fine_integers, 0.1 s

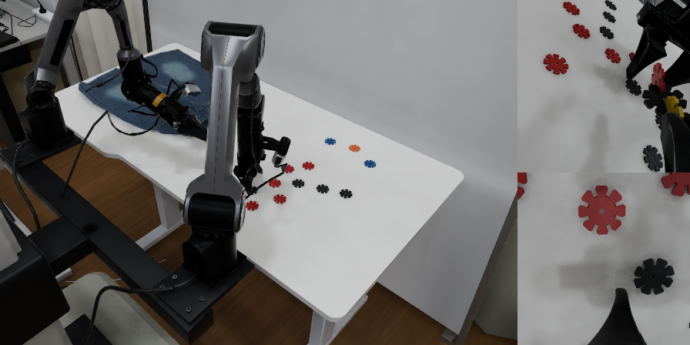R 268 -131 38, -2 0 -100, -88 -47 1, 49. L 257 20 104, 22 -89 -41, -74 -42 53, 2. Camera -344 -717 794, 56 51 -66, 67 -74 0
26773,-13059,3824,26818,-16196,-220,4943,25650,2014,10394,19423,-7275,7595,174

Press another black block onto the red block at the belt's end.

26909,-13185,3695,26764,-16314,-217,4978,25630,2055,10461,19416,-7302,7593,0
